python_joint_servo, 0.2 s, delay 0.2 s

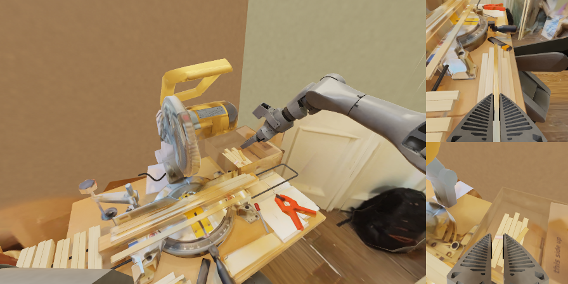R joints -4 -44 -60 -83 40 -56 40, 539 -94 188, 35 51 -79, 82 -57 0, 24. L joints 156 23 -45 -129 -10 -11 -59, -42 291 51, 34 -58 -74, -86 -52 1, 11. Base. Camera -123 32 636, 83 3 -55, 3 -100 0
right.servo_j([-0.069, -0.762, -1.056, -1.457, 0.704, -0.974, 0.697])
right.gripper.move(0.024)
left.servo_j([2.731, 0.400, -0.780, -2.243, -0.167, -0.189, -1.034])
left.gripper.move(0.011)
base.move(0.000, 0.000, 0.000)

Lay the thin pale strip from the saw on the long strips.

right.gripper.move(0.025)
left.servo_j([2.719, 0.406, -0.768, -2.229, -0.157, -0.198, -1.028])
left.gripper.move(0.027)
